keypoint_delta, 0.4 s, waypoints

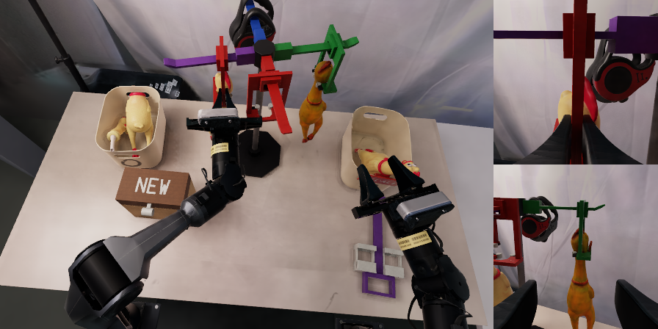R 267 501 243, -28 -5 96, 96 -2 28, 59. L -41 525 433, -6 -10 99, 100 2 6, 8. Camera 902, 2 90 44, 100 -2 0

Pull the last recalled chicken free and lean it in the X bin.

R469514485465503469444503495 L454498494486493498502494499
